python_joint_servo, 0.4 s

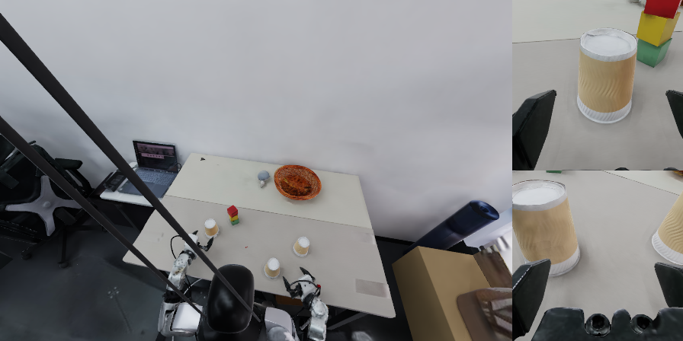R joints 34 -31 -36 -34 33 17 46, 195 -221 57, 83 43 -34, 47 -88 4, 82. L joints -8 30 14 -25 -30 41 -17, 342 191 70, 92 -30 -27, -31 -95 1, 82. Camera -91 -56 980, 70 2 -72, 5 -100 2
right.servo_j([0.597, -0.537, -0.625, -0.602, 0.571, 0.304, 0.805])
right.gripper.move(0.082)
left.servo_j([-0.135, 0.522, 0.248, -0.429, -0.527, 0.712, -0.291])
left.gripper.move(0.082)

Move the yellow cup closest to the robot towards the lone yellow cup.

right.servo_j([0.725, -0.405, -0.530, -0.810, 0.559, 0.254, 0.793])
left.servo_j([-0.137, 0.526, 0.255, -0.435, -0.531, 0.719, -0.288])
